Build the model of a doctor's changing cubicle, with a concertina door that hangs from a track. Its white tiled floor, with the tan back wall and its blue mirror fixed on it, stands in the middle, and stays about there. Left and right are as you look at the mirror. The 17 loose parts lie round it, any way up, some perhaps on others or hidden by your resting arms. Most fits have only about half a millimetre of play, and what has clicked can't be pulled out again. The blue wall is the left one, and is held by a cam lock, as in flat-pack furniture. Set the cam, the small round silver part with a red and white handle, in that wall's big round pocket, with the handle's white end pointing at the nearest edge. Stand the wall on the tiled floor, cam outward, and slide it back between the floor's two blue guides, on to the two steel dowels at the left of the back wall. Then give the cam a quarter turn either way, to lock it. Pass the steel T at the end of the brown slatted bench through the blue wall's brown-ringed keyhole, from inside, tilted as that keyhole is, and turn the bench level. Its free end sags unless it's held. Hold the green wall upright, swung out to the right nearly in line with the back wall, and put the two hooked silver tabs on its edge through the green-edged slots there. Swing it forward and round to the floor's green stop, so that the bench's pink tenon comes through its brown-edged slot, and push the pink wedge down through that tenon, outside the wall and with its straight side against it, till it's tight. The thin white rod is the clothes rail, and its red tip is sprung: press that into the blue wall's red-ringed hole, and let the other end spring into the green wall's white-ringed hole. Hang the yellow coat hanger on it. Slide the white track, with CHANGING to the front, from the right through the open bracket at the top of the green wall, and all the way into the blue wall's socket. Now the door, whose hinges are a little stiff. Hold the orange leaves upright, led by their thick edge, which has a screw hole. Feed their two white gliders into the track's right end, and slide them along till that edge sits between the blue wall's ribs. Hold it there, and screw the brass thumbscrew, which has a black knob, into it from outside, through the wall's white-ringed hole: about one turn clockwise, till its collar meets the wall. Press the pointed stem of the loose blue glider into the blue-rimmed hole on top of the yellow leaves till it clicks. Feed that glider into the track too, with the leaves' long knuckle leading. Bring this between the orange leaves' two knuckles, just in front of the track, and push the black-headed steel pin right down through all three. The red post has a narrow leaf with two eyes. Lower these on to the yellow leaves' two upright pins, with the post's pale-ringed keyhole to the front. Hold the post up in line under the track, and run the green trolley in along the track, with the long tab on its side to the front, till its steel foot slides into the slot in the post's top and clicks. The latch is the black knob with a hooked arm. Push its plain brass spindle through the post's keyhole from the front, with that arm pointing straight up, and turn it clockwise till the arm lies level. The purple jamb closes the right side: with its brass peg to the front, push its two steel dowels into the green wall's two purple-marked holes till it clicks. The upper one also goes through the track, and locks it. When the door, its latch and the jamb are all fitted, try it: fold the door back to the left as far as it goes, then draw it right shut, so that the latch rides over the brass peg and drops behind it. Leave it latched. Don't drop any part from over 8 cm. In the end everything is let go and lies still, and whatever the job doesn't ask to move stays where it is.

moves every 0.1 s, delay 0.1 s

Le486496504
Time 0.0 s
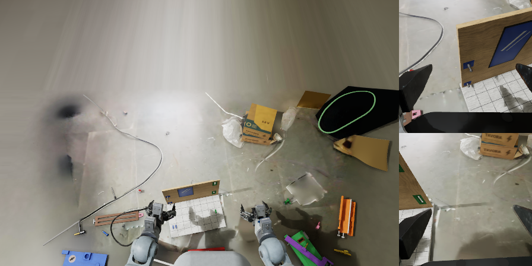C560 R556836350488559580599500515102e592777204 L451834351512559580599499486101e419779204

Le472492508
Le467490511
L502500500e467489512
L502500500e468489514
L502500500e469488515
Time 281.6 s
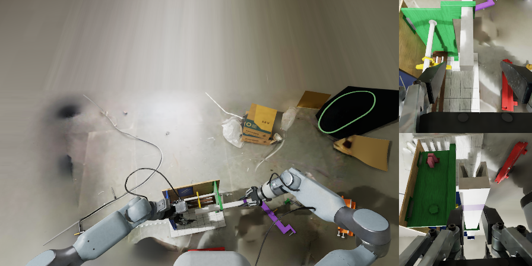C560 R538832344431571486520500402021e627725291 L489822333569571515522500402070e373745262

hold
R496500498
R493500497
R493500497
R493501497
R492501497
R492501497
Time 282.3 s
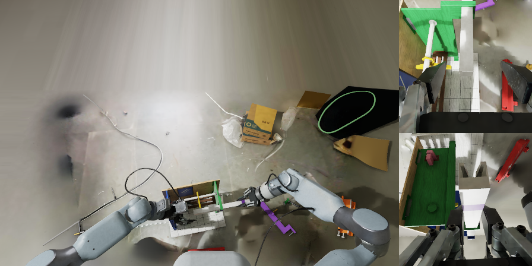C560 R536832344431571486520500402021e627725291 L489822333569571515522500402070e373745262

R495500498
R498500498
hold
hold
L506504505500500500471
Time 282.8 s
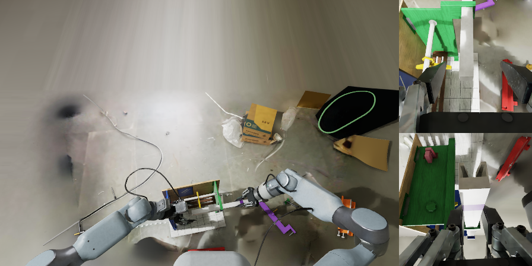C560 R534832344431571486520500402021e627725292 L489822333569571515522500402070e374746263

L513509509499500500471
L514512510499500500479
L511512508499501501494
L507510506
L506508504
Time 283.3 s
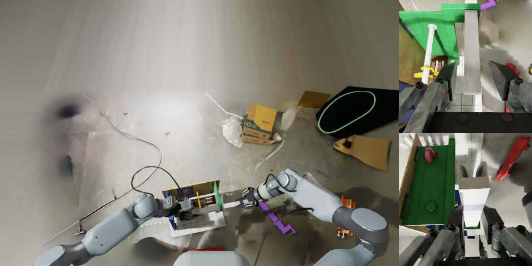C560 R534832344431571486520500402021e627725292 L495825337569571514520499402041e377751267

L504508502
L504508501
L504507502e502500506
L503506501e501498506
L503505501
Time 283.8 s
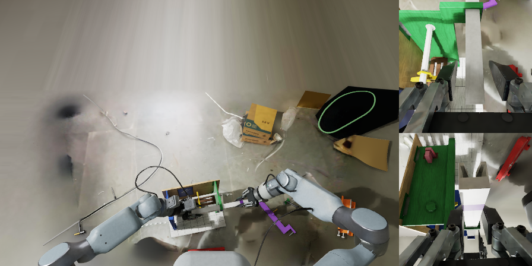C560 R534832344431571486520500402021e627725292 L497828337568572514521499402041e379753269

L504506502
L503505502
L501503501500500500460
L499501501500500500460
L499501501500500500470
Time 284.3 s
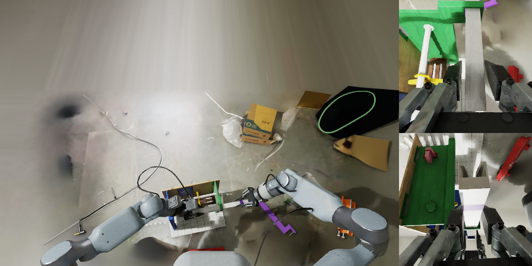C560 R534832344431571486520500402021e627725292 L499830337569571513520499402021e380754271

L499501501500499500479
L500501501500499500479
L500501501500500500479
hold
hold
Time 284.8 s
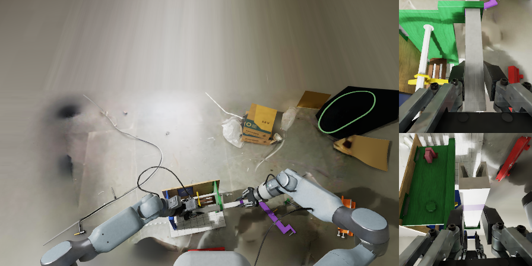C560 R534832344431571486520500402021e627725292 L499830337569571513520499402021e380754271

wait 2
R500500500500500500521
R500500500500500500521
R500500500500500500518
R502500506501501500505
R502500507
R501500506
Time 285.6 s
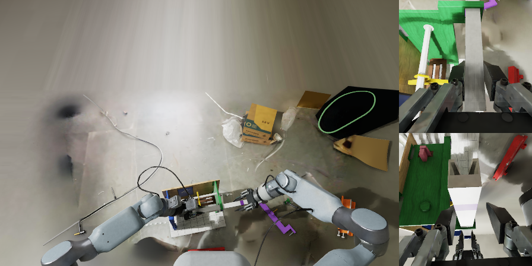C560 R534832342431571484521499402040e627726291 L499830337569571513520499402021e380754271

R501500505
R501499504
R502499505
R501499504
R501500503
R502500503
R501499503
R501499503
R501499503
R501499504
R501499504
R501500503
R501500503
R501500503
R501499502
R501499502
hold
R501499502
R508492504 L500500500500500500506
R514485505
R514483506
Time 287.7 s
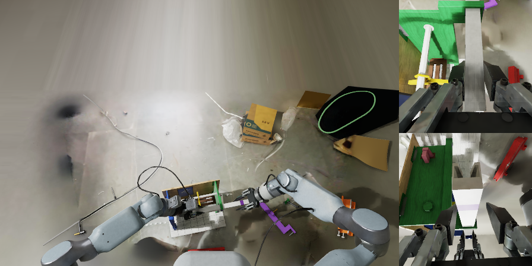C560 R537830343432571485520499402040e627725291 L499830338569571513520499402021e380754271

R507489504
R505491502
R506491502
R506491503
R505492503
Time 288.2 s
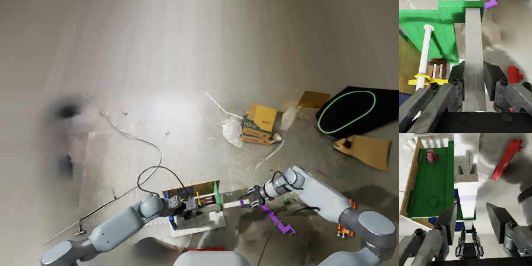C560 R541826344432571485520499402040e629722288 L499830338569571513520499402021e380753271

R505493502 Le498495503
R504493502 Le498494504
R504492502
R504493502
R502495502
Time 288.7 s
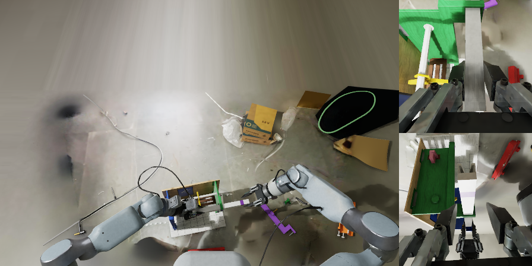C560 R544823344432571485520499402040e630721287 L499830338569571513521499402021e380752272

R500498501
R500498501
R500498501
R500498501
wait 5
L497500499
L494500498
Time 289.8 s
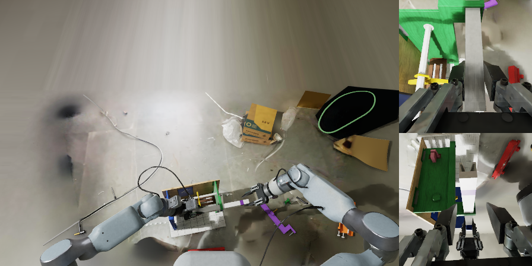C560 R544823345431571485520499402040e631721287 L498830338569571513521499402021e380752272

L493500498
L495500498
L498500498
hold
hold
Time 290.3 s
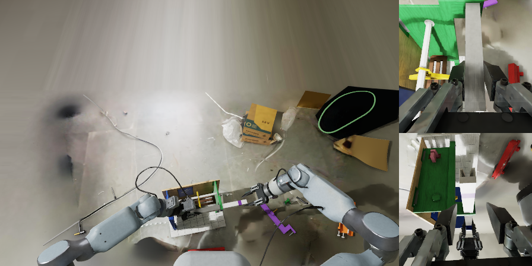C560 R544823345431571485520499402040e631721287 L496830337569571514521499402021e378751270

hold
L495500498
L492500497
L491500497
L496499498
L496499498
L495499498
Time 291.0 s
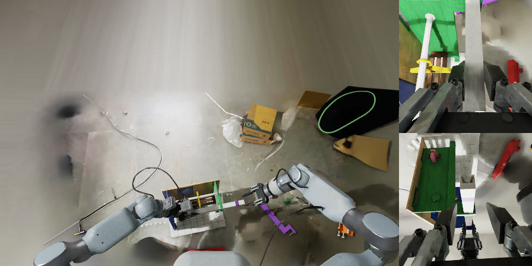C560 R544823345431571485520499402040e631721287 L493830336568572514521499402021e377749269

L493499498
L494499498
L497499498
hold
hold
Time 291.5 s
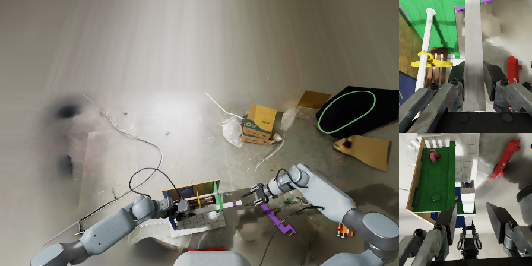C560 R544823345431571485520499402040e631721287 L490830336568572514521499402021e375747267

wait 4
L496499499
L492499498
L491500498
L496500498
L496500498
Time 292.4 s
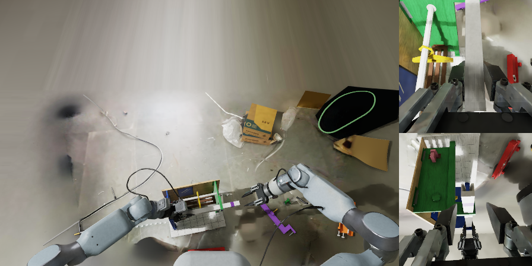C560 R544823345431571485520499402040e631721287 L487830335568572514521499402021e374745266

L494500498
L493500498
L493500498
L496500499
hold
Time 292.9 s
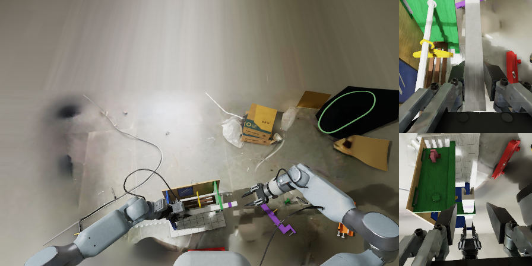C560 R544823345431571485520499402040e631721287 L484830335568572514521499402021e373744265

hold
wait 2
L495500499500500500490
L490500498
L487501498
L488501498
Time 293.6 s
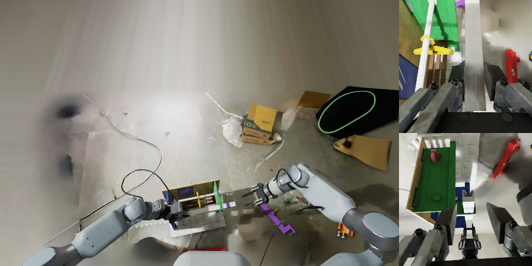C560 R544823345431571485520499402040e631721286 L481830334569571513520499402021e372742264

R486498494499504504540 L492501499
R472496488498509508540 L497500500
R472499483498508508540
R472499481498508509531
R469496483497510510520
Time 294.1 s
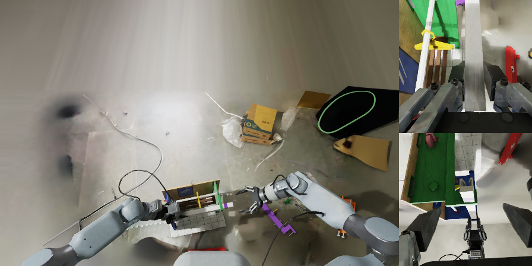C560 R533821342422562494508500400091e633722283 L480830334569571513520499402021e371741263

R474497483497508508510
R473497482498508508500
R470496483498510510500
R472497481497507509500
R472498481497507508500
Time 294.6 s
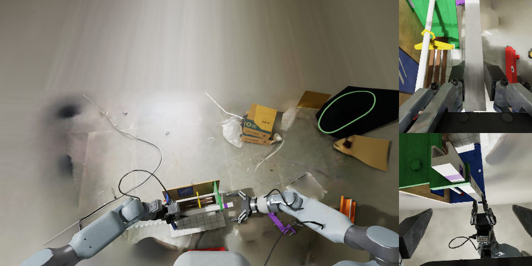C560 R518818335413549506492497400101e634726278 L480830334569571513520499402021e371741263

R469497483497510509500
R471497480497508508500
R472497479497508508500
R469495480497509509500
R470497479496508508500
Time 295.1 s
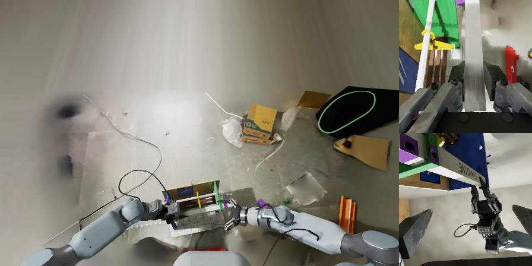C560 R504815330409535521475493403101e633731276 L480830334569571513520499402021e371741263

R470497479496508508500
R469495480496509509500
R471496478495508508500
R471496479495508508500
R471495480496509508500e489530495
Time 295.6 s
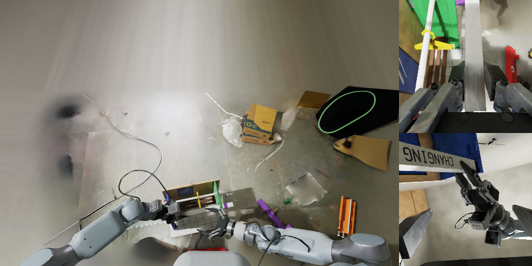C560 R490812323409523535461483410101e630740277 L480830334569571513520499402021e371741263

R472496480496507508500e488530493
R483497487497504505500
R487498491498504504500
R487497493498505504500
R485497490498504504500
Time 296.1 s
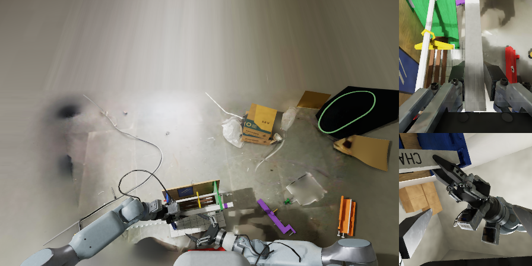C560 R480810318411516543454475415101e625750275 L480830334569571513520499402021e371741263

R489498492498503503500
R491499493498502502500e496514490
R492499495499502502500e496513488
R493499496499503502500
R493499495499502502500
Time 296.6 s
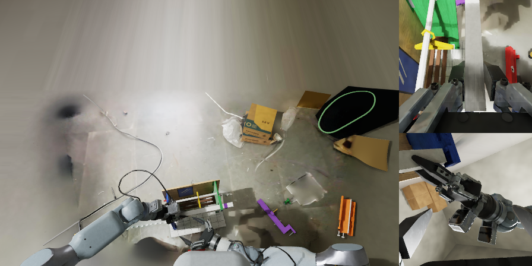C560 R476809315413513547451471418101e623756273 L480830334569571513520499402021e371741263

R493499495499502502500
R495499497
R497500497
Re500504493
Re500504493
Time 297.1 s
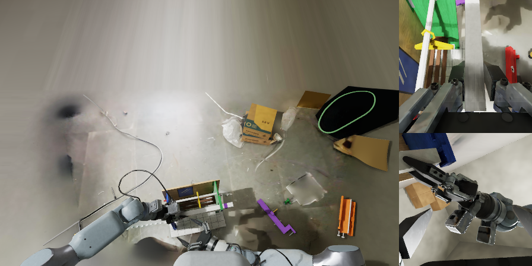C560 R474808314414512549450470419101e621759272 L480830334569571513521499402021e371741263

hold
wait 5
L497500500
L494500500501500500490
L492500499
L493500498
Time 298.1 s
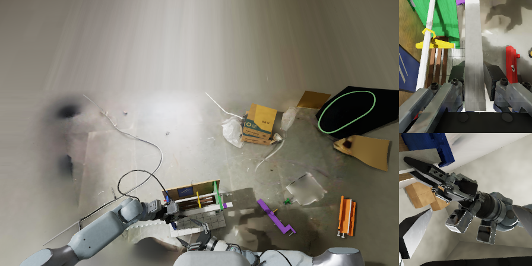C560 R473808314414512549450469419101e621760270 L478830333569571514521499402021e371740262

L493499499
L493499499
L495500499
L495500500
L496500500
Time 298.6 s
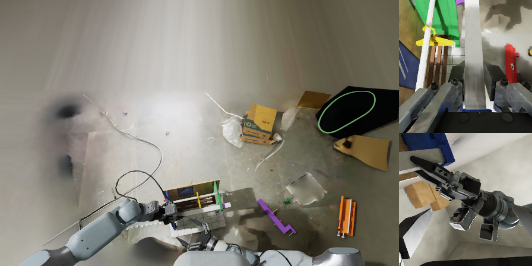C560 R473808314414512549450470419101e621760270 L477830333569571514520499402021e370739261

L496501500
L498501500
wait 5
L496500500
L494500500
L493500499
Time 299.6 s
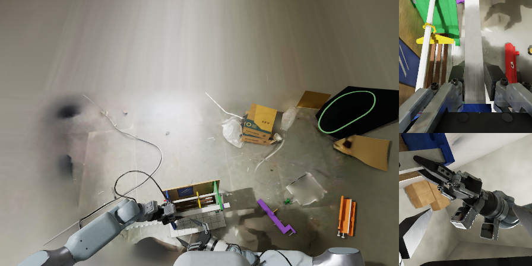C560 R473808314414512549450470419101e621760270 L475830333569571514520499402021e370738261

L493500499
L495500500
L496500500
L496500500
L496501500
